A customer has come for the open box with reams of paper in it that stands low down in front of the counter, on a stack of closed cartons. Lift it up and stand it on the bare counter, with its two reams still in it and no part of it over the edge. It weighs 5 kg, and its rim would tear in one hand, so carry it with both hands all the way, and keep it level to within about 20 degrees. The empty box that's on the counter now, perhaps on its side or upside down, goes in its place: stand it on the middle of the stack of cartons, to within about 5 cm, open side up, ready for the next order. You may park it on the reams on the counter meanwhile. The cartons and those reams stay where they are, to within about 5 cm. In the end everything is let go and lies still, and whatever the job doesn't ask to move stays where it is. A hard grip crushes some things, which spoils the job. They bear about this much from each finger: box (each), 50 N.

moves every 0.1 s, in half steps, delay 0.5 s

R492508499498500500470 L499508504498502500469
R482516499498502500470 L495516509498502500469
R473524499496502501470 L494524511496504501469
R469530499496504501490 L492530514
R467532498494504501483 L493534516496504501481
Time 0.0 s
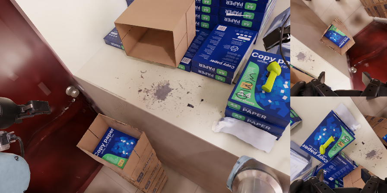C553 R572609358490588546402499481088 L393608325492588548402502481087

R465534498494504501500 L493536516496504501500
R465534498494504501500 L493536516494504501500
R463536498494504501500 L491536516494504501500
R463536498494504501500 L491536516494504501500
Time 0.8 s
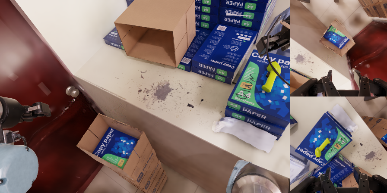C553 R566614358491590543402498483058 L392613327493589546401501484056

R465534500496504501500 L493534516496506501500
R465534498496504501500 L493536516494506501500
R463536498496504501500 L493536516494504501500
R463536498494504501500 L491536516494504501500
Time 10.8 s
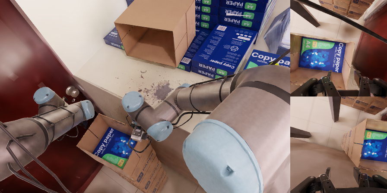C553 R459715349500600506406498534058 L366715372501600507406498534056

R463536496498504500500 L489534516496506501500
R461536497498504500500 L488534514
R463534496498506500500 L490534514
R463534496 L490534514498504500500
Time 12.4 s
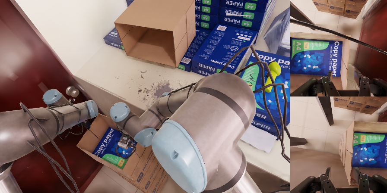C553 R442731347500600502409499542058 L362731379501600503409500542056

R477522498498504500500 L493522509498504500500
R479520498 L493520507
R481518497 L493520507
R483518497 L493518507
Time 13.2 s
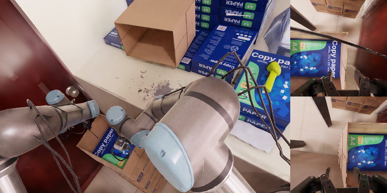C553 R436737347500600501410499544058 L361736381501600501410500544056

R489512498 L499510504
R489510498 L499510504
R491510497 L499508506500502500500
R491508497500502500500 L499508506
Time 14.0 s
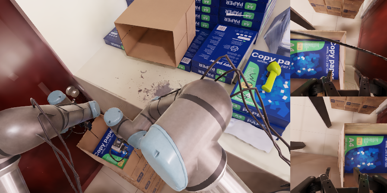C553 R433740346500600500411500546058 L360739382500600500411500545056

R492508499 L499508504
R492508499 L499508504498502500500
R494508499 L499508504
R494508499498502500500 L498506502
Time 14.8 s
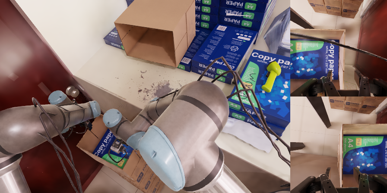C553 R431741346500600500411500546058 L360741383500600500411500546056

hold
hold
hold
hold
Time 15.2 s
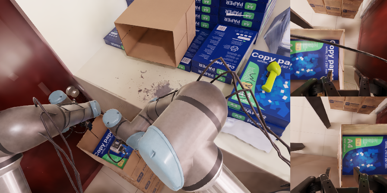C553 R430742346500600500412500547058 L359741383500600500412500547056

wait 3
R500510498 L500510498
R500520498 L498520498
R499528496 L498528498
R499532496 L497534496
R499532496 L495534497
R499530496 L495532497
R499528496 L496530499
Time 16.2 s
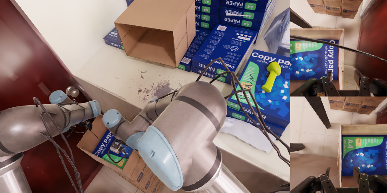C553 R430743346500600499412501547058 L359742383500600500412500547056

R500522498 L498524498
R500520498 L498522500
R498518500 L498520500
R498518500 L498518500
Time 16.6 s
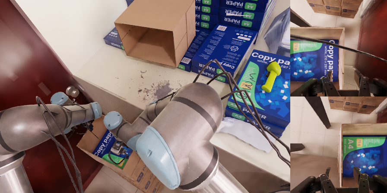C553 R430746345500600499412501547058 L359745383500600500412500547056

R498518500 L498518500
R498516500 L498516500
R500514500 L500516500
R500514502 L500514500
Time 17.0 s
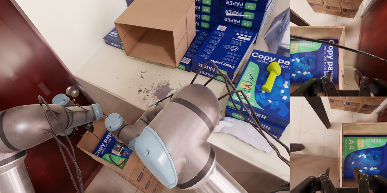C553 R430749345500600499412501547058 L359749383500600499412500547056

R500512502 L500512500
R500512502 L500512500
R500510502 L500510500
R500508502 L498510500
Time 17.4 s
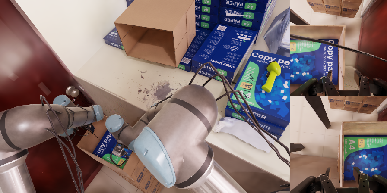C553 R430751345500600499412501547058 L359751383500600499412500547056

R500508502 L498510500
R498508502 L498510500
R498508502 L500510500
R498508502 L500508500
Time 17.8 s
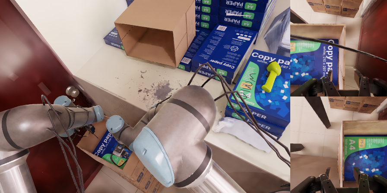C553 R430753345500600499412501547058 L359752383500600499412500547056

R500508502 L500508500
R500508502 L500508500
R500506502 L500508500
R500506502502502500460 L500508500500502500460
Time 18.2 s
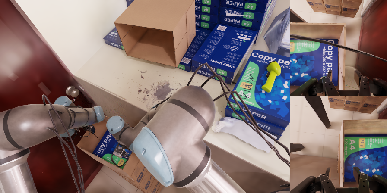C553 R430754345500600499412501547058 L359753383500600499412500547056

R500506502502502500460 L498508500500502500460
R500504502502502500460 L498506502500502500460
L498504502
R500502500500500500460 L500502500500500500460
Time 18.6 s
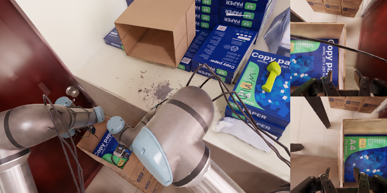C553 R430755345500600499412501547058 L359754383500600499412500547056

R500500500500500502471 L500500500500500500471
R500500500500500502483 L500500500500500500483
R500500500500500500483 L500500500500500500483
R502500500500500500495 L500500500500500500492
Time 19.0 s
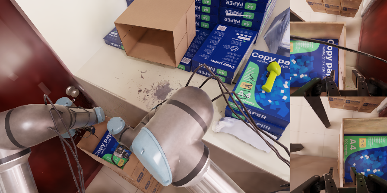C553 R430756345501600500412501548037 L359755383500600499412500547037

L502496498502500500495
L502496498500500500495
R502490500 L502486498500500500495
R502480500 L502478498
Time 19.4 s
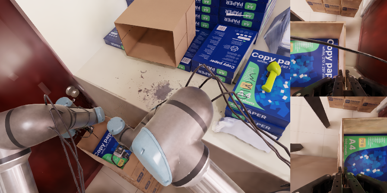C553 R430756345500600500412500548006 L359755383500600499412500547007

R506460497 L506456497
R506438497 L508438499
R510408496 L515408503
R517388495498502502496 L521388502
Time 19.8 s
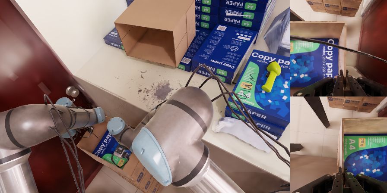C553 R430756345500600500412500548005 L359755383500600500412500547005

R525376492 L528376499500502502495
R530368489 L536370496
R534364486498504500496 L540368495500504502495
R538364483 L543366492498504500495
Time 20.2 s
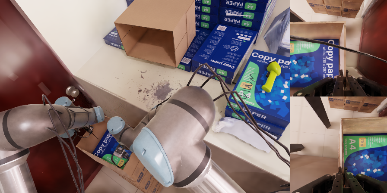C553 R431753344501600500412501548005 L360752381500600498412501547005

R539364481498504500496 L547366492
R543364480 L549366491498504500495
R543364480496504503496 L551366491
R545364480 L551368491500504502495
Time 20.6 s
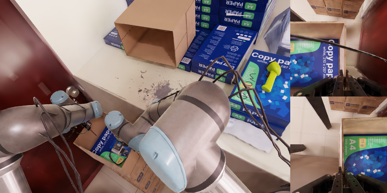C553 R433740343500600499412501548005 L363739381500600498412501548005

R545364480496504503496 L551368491500504502495
R545364480 L551368489498504502495
R545366480498504502496 L551366489
R547366480498504502496 L553366489498504502495
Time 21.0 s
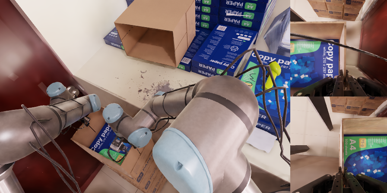C553 R438724340501600498413502550005 L368724380500600497413502549005

R547366480498506502496 L554364493498506502495
R547366480498506502496 L556364492
R547366480496504503496 L556366494
R549366479496504503496 L556366494500504502495
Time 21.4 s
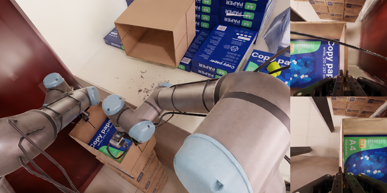C553 R444709337500600496414502551005 L374709378499600495414502551005

R550368481497504505496 L558366494500504502495
R551368481499504504496 L558366494500504502495
R552368483499504504496 L558366496498504502495
R554370484499504504496 L560366496499504504495
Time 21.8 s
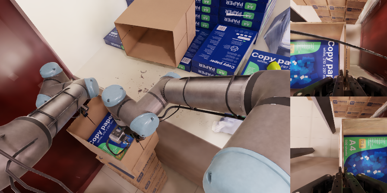C553 R449694335500600495415502552005 L381694376499600494415502552005

R556370486499504504496 L562368497499504504495
R559372488499504504496 L565370499501504504495
R564376493 L570372504
R568380496499504504496 L574374505501504504495
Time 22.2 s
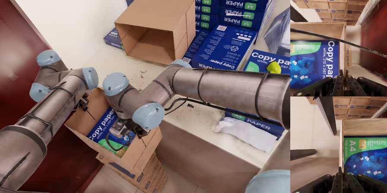C553 R455679332499600493416502554005 L388680375498600493416502554005

R576386503 L581382512
R583392508 L588386517
R575414513 L578410519
R566434515 L569430521504502501495
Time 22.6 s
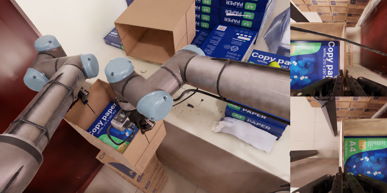C553 R462665330497600492417502555005 L395665374497600491416502555005

R556452517502502502496 L556448521
R550462518 L550458520
R546468518 L546466520
R544472517 L544470519
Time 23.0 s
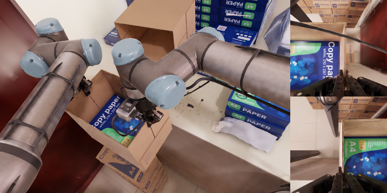C553 R471652330496600491417502556005 L405652375495599490417501556005

R542478519 L542476521
R542484521 L543480523
R545488523504500501496 L543484523
R545490523 L545486525504500499495
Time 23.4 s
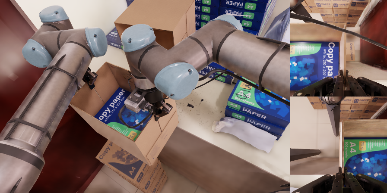C553 R478646332496600491418501557005 L412646377495599491418501557005

R545490525 L545488525
R545490525 L545488525
R545490525 L545488527
R543490523 L543488525
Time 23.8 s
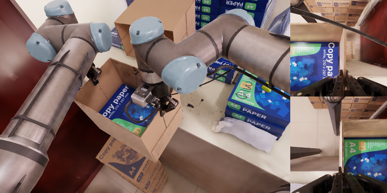C553 R483644334495600492418501557005 L417643380495600492418500557005

R543492523504500499496 L541490525504500499495
R543494523 L541492525
R543496525 L541492525
R543496525 L543494527506500499495
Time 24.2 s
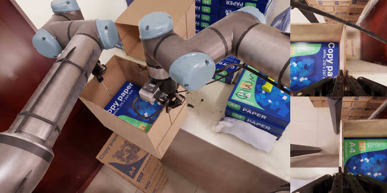C553 R488644337495600493418500557005 L422643382495600492418500557005

R543498527 L543494527
R545498527504500499496 L544494529
R545498527 L544494529
R543496525 L541494527
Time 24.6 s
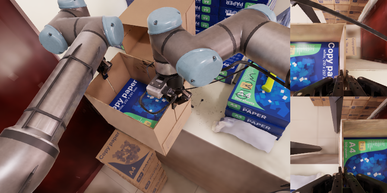C553 R493644340495600493418500557005 L427642385495600493418500557005

R543496525 L541494527504500497495
R543496525504500499496 L541494527
R543498525 L543494527
R545498527 L544494529506500497495
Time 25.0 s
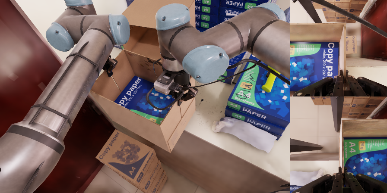C553 R498644343496600494418500557005 L432643388495600494418499557005

R545498527 L544496529
R545498527504500499496 L544496529
R545496527 L544494529
R543496525 L541494527
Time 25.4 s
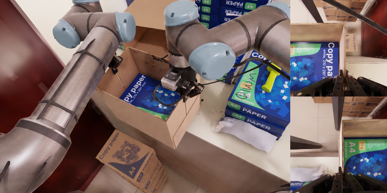C553 R503645346496600495418500557005 L437643391495600494418499557005

R543496525 L541494527
R543496525504500497496 L541494527
R543496525 L543496527504500499495
R545496525 L543494527
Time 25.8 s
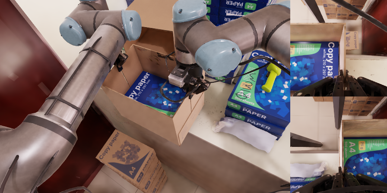C553 R508645349496600496418499557005 L442644394496600495418500557005

R545496525 L543494527
R545496525 L544494529504500497495
R545496525 L544494529
R543496523504500499496 L543494527
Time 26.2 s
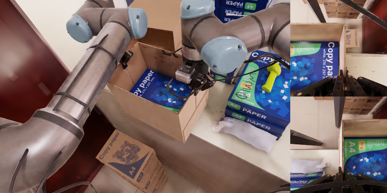C553 R513645352497600496418499557005 L447644397496600496418499557005

R543498523 L543496527
R545498523 L543498525504500497495
R545500523 L543498525
R545500523504500497496 L543500527
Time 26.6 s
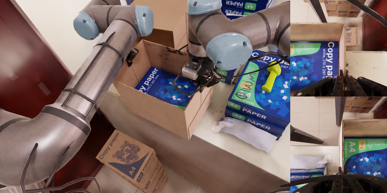C553 R518646355497600497418500557005 L452644400497600497418499557005

R545500525 L543500527
R545502525 L544500529506500497495
R545502523 L543500527
R543502523 L541498525
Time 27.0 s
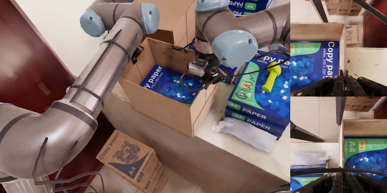C553 R523646358498600498418499557005 L457645403497600497418500557005

R533500517 L532496521
R529506515502502498496 L525500518
R524510512 L523504516
R522514512 L521508515
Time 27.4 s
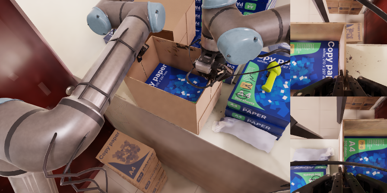C553 R528647360498600498418499557005 L462646406498600497418500557005

R520514511 L519510515
R520514511 L519510513
R518512509 L517508513
R516512509 L516506511
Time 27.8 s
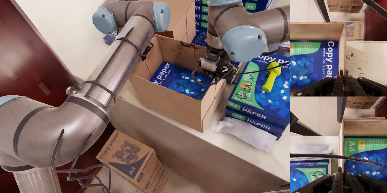C553 R532648363499600499418500557005 L467647408499600498418500557005

R516510507 L514504512
R514508508 L512504510
R514508508 L512502510
R511506506 L512502510
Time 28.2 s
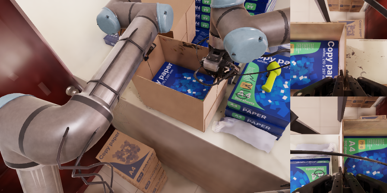C553 R534650364499600499418500557005 L469650409499600498418500557005

R511506506 L510500508
R511504504 L510498508
R509502505 L508498509
R509502505 L507498507504500497495
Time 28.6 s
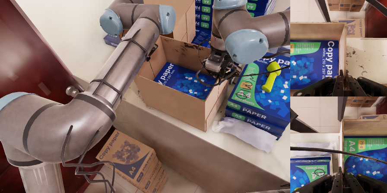C553 R536652365499600499418500557005 L470651410499600498418500557005

R509502505 L507496507
R509502505 L507496507
R509502505 L505498505
R509502505 L505498505
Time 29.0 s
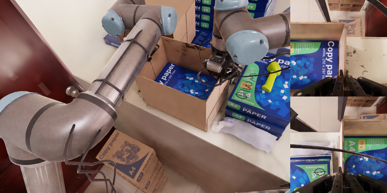C553 R537653365499600499418500557005 L471653411499600498418500557005

R509502503 L505500505
R507502503 L505500505
R507502503 L505500505
R506504501 L505502503
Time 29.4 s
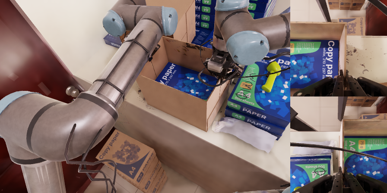C553 R538654366499600499418500557005 L472653411499600499418500557005

R508504501502500498496 L507502503
R506504501 L504502501
R506502499 L504500501
R506502497
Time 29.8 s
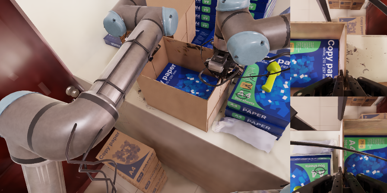C553 R538654366499600499418500557005 L473654412500600499418500557005

R503500495
R503500495
R503500495
R503500495
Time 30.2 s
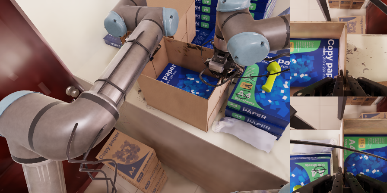C553 R539654367500600500418500557005 L473654412500600500418500557005

R503500495
R503500495
R504500497498500500524 L502498500500502500523
R504500497498500500524 L502498500500502500523
R504500497498500500524 L502498500500502500523
R504500497498500500524 L500498500500502500523
R502500498500500500512 L500502498500500500514
L498502498
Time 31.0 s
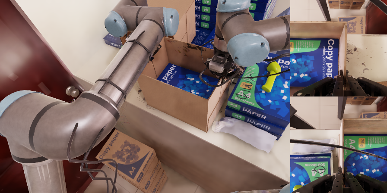C553 R539655367500600501418500557005 L473654412500600500418500557005

hold
hold
hold
hold
